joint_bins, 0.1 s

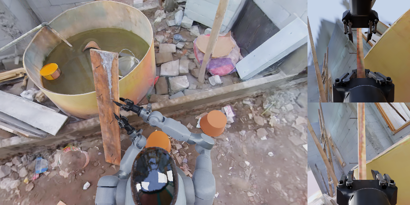R joints -7 73 -35 90 81 -3 -6, 542 265 638, 38 91 19, 85 -25 -47, 50. L joints 57 -81 -7 -84 36 19 -80, 491 288 536, 51 58 64, 86 -25 -45, 19. Camera -1 -1 1568, 49 1 -87, 1 -100 -1

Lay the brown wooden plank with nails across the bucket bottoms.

129 134 129 122 126 127 128 116 128 128 128 128 128 128 128 0
